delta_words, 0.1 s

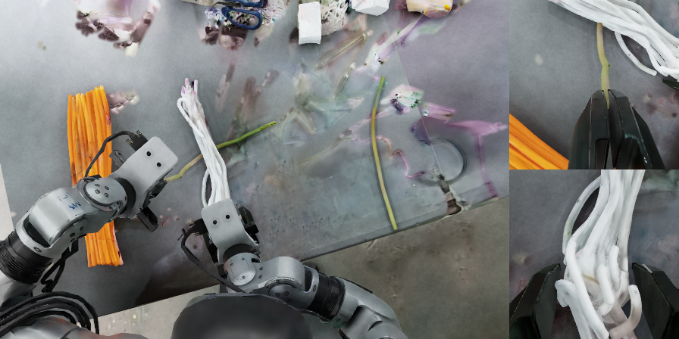R -54 839 60, -26 73 63, 92 0 38, 51. L -148 763 106, 34 89 29, 68 -1 -74, 2. Camera 853, 0 99 16, 100 0 0

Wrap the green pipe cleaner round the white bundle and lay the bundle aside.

R right 2 down 5 near 3 tipnear 1 tipright 1 close 40 L right 19 up 15 away 17 tipaway 1 cw 5 tipright 1 close 2
